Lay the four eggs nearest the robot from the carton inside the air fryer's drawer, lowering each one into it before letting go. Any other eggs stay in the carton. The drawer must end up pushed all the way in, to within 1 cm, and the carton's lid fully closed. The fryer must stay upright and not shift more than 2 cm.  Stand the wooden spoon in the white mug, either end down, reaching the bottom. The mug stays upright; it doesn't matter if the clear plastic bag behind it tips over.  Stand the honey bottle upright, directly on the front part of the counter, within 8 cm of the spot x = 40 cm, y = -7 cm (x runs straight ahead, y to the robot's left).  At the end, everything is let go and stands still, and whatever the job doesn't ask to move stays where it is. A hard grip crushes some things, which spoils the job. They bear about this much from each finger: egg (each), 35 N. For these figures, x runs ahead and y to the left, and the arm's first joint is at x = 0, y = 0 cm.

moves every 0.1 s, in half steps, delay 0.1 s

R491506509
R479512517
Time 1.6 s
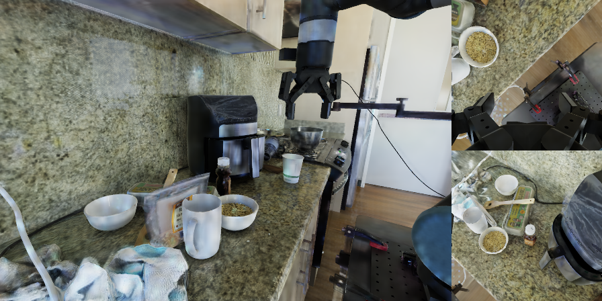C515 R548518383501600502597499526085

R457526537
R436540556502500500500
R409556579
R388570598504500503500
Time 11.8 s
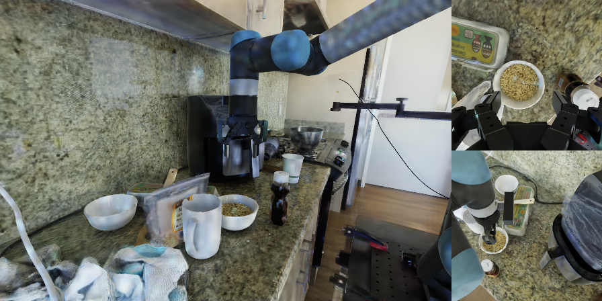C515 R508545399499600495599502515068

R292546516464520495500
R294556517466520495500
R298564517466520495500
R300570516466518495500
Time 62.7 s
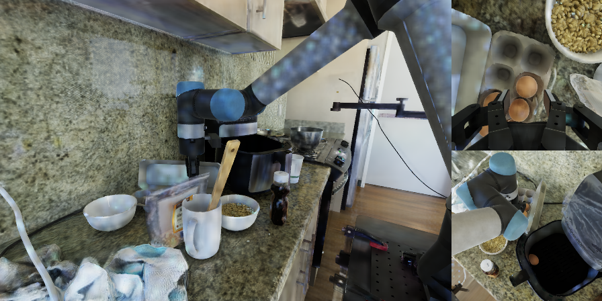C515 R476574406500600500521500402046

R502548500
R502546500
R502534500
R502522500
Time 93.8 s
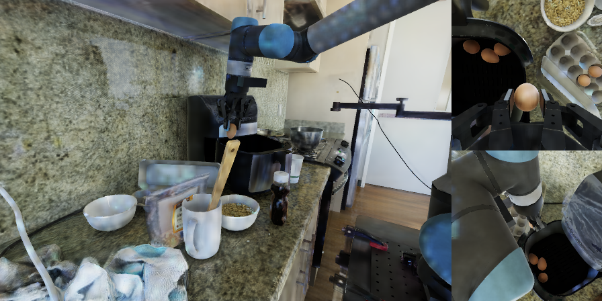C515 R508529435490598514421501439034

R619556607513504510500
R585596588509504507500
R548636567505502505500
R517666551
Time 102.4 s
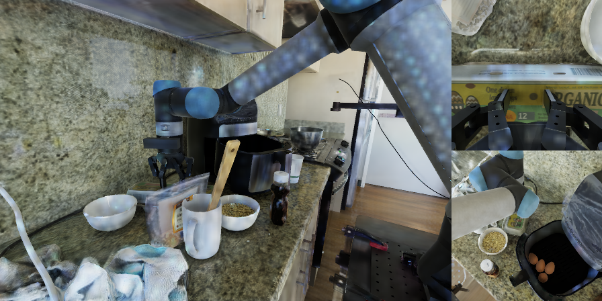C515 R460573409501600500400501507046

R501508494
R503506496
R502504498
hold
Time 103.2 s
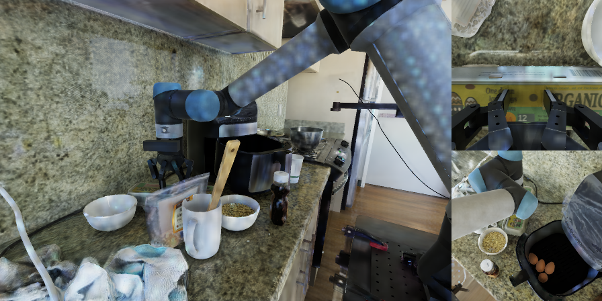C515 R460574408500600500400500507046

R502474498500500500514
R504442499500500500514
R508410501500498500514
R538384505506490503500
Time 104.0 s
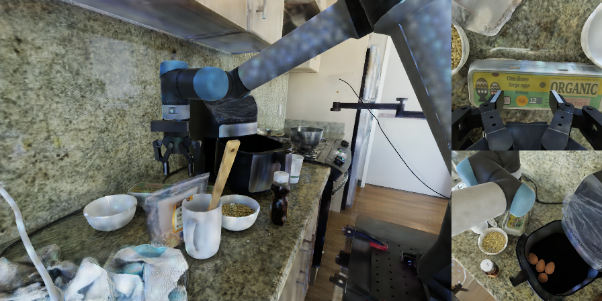C515 R467559408499600502400499501060

R681392520521454509500
R687400521523452509500
R691406520525452509500
R695420520529454512500
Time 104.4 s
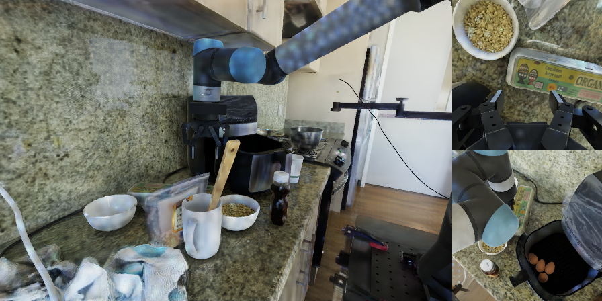C515 R488547410495599509402496482060

R697430520531456512500
R701448521535458513500
R703462521539460513500
R705476521542460516500
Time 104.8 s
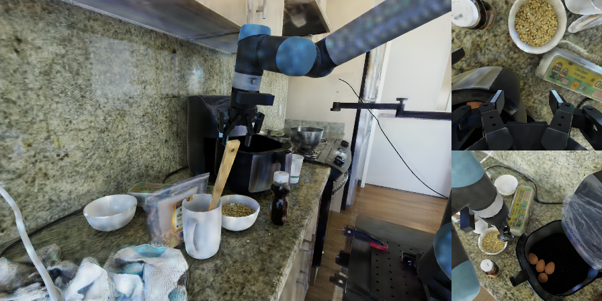C515 R511539413487597519407495464060

R707486520546462516500
R697496520544464516500
R689502519544468516500
R648518522537474513500
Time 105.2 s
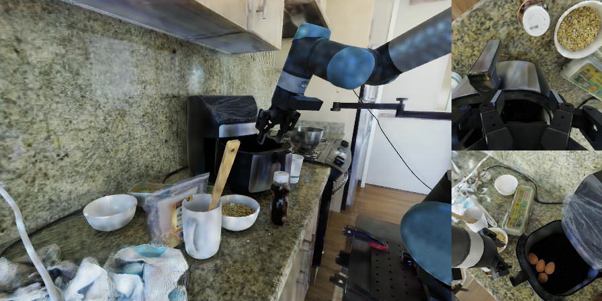C515 R536537416476592532414496448060

R611532527531480510500
R567538527522486505500
R535538527514492504500
R516526518508496501500
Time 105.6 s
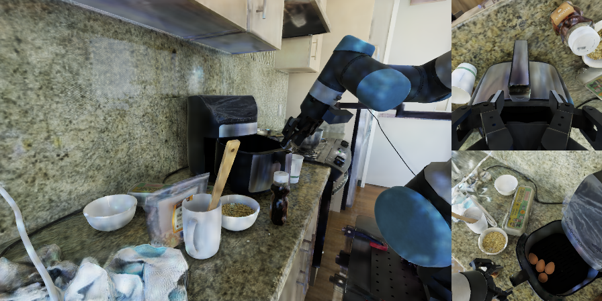C515 R550541418468586541420499440060

R506516513
R503508508
R501502504
hold
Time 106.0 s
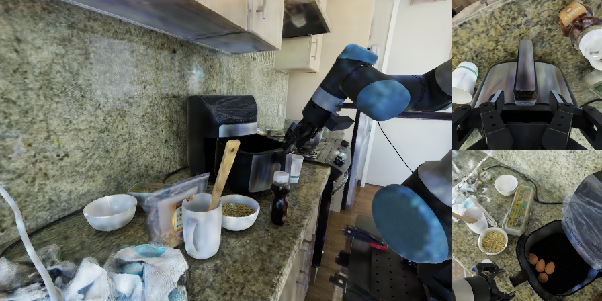C515 R552543420467584542421500439060

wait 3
R499508506
R497518510
R490536515
R485550520502500500500
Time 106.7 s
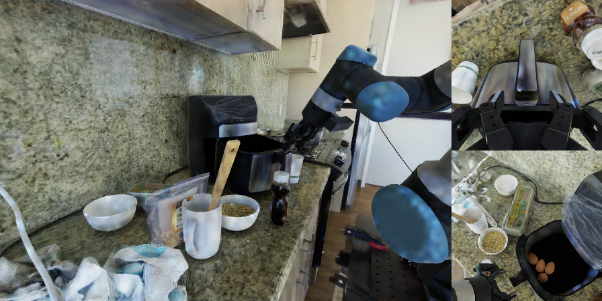C515 R552544421468584543421500439060

R481558524
R478560525
R481552522
R481544518
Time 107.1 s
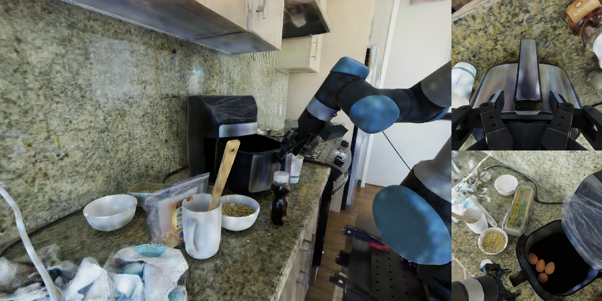C515 R550550424467584544421501439060

R486532512
R491520507
R494512503
R496506499
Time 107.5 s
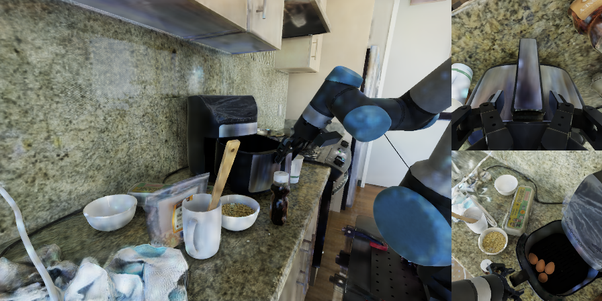C515 R548555426467584544421501439060

R498504500
hold
hold
hold
R500500498500500500460
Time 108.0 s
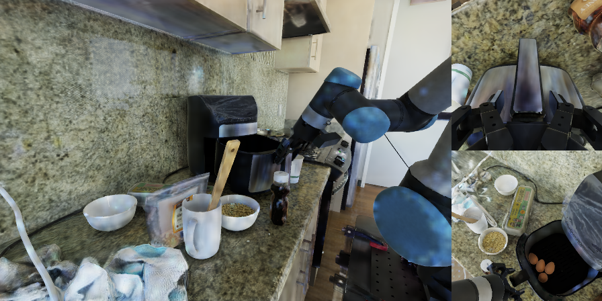C515 R548555426467584544421501439060

R500500498500500500460
R500500500500500500460
R500498500500500500461
R500498500500500500476
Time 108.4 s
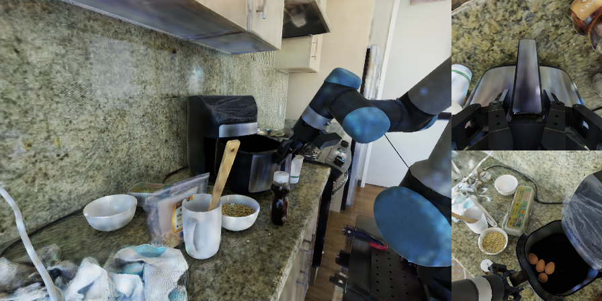C515 R548555426467584543421501439040

R502496498500500500485
R502496498500500500485
R502496498500500500485
hold
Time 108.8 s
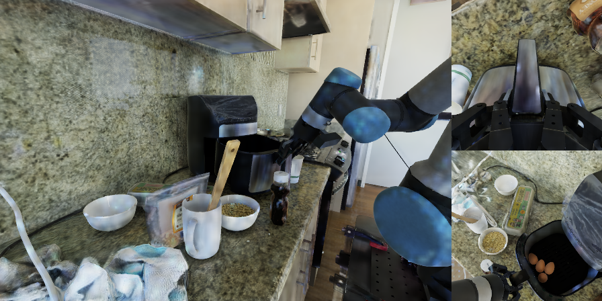C515 R548555426467584543421501439035

hold
hold
hold
R497486506498500498490
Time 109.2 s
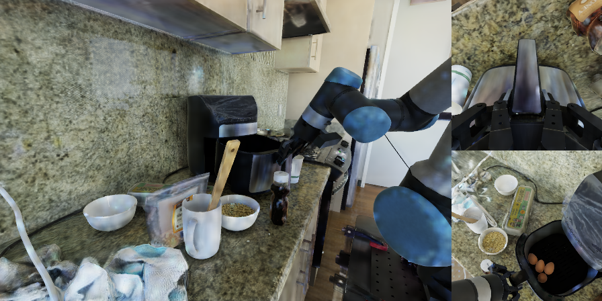C515 R548555425468584543421500439035

R492476511495500495490
R488462517489500492490
R483452522485500490490
R476452531487500490490
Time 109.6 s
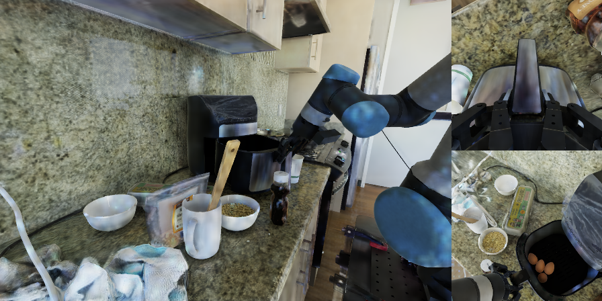C515 R547553426469586540421500439035

R470458540489500492490
R458470557493500495490
R450480570
R440488585
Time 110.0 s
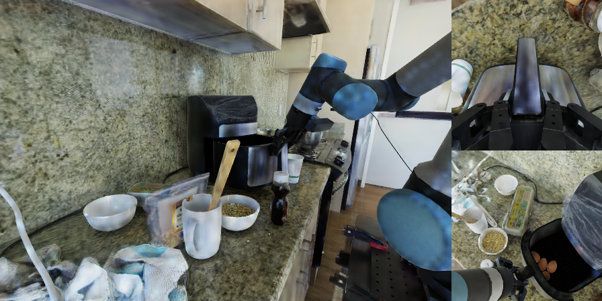C515 R544549430472589536421500439035

R433494596
R428498601
R425500605
R423502607
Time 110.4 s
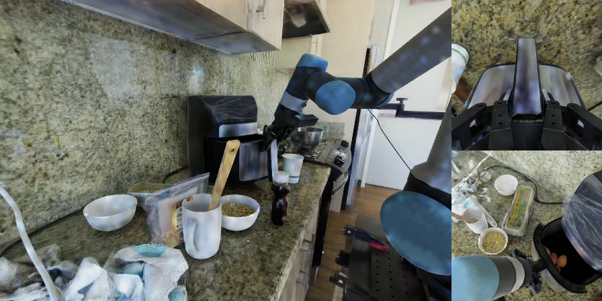C515 R537548440472589535421499439035

R423504607
R428506599
R433508590
R444506575
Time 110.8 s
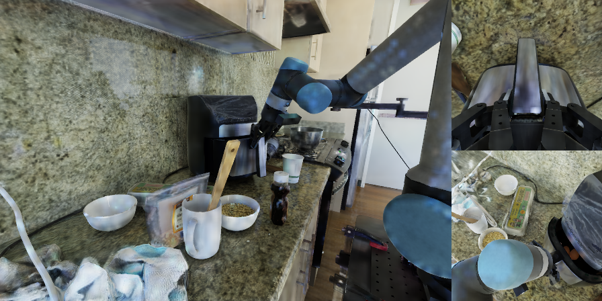C515 R529548452472589535421499439035

R453504562
R463502548
R471502538
R478500527
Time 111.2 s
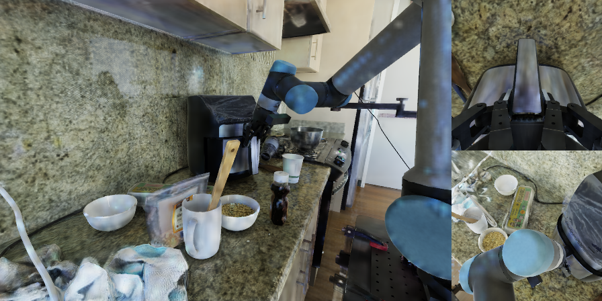C515 R523549460472589535421500439035

R485500518
R490500511
R493500507
R495500505
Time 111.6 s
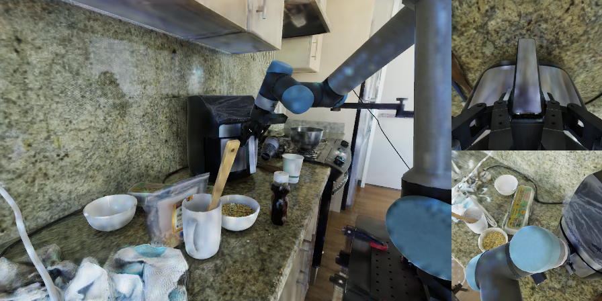C515 R522549462472589536421500439035

R495502505
R496502503
R497502504
R498500502
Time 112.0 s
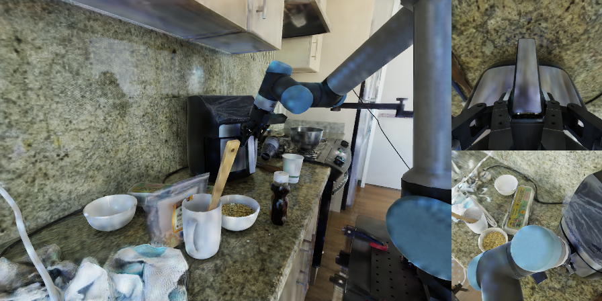C515 R521549463472589536421500439035

hold
hold
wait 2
R500498500500500500540
R500498500500500500540
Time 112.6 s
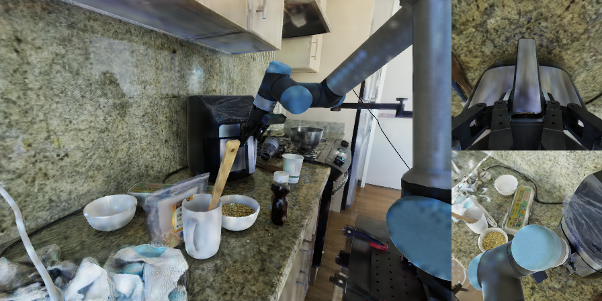C515 R521549463472589536421500439035

R500498500500500500540
R500498500500500500540
R505486493500500500538
R510474487500498500523
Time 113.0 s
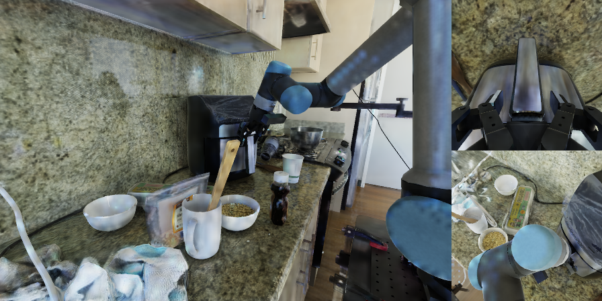C515 R521549463472589536421500439069

R520440474500498500510
R529414462500500500509
R537394452
R541382447
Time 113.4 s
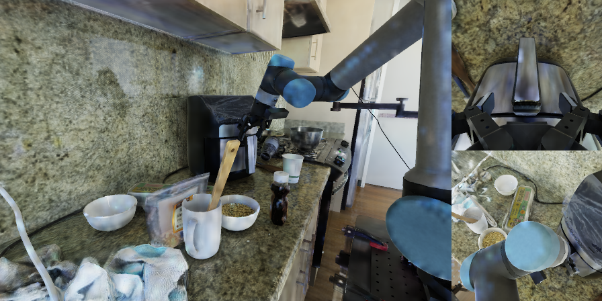C515 R523543461472589536421500439085

R537398452
R529414462
R522444473
R514466484
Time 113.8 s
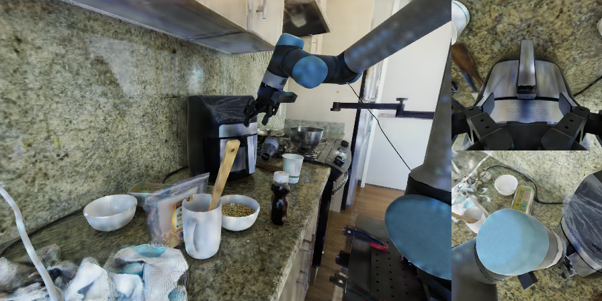C515 R527530455472589536421500439085

R507482491
R505492495
R503498496
R503500496
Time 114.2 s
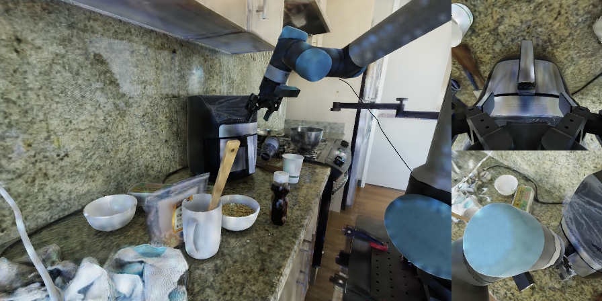C515 R528527454472589536421500439085

hold
hold
hold
hold
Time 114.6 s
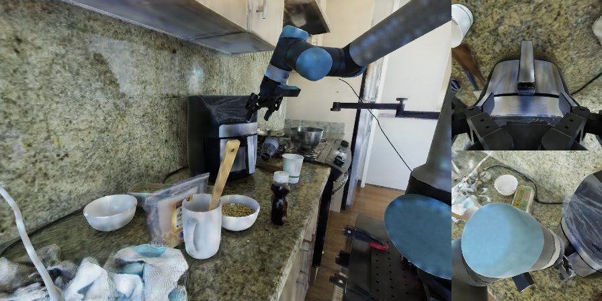C515 R528527454472589536421500439085

hold
hold
hold
hold
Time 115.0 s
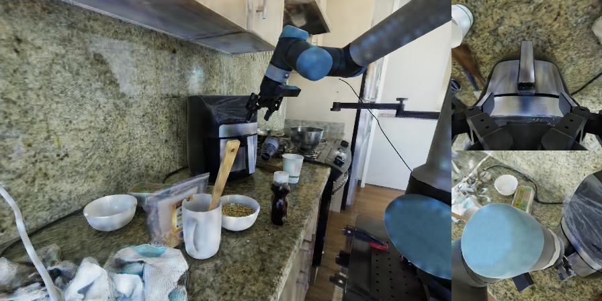C515 R528527454472589536421500439085

hold
hold
hold
hold
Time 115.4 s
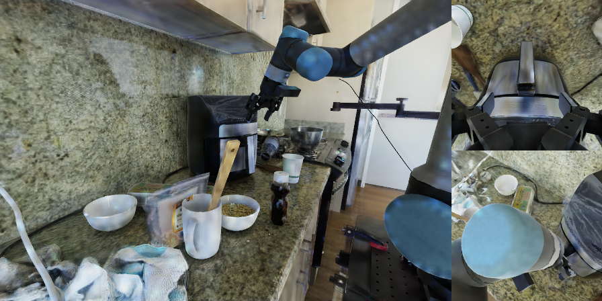C515 R528527454472589536421500439085

hold
hold
hold
hold
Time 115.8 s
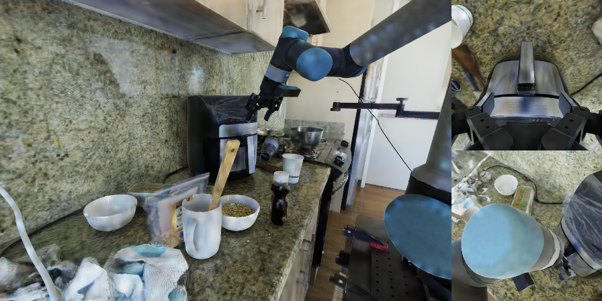C515 R528527454472589536421500439085

done
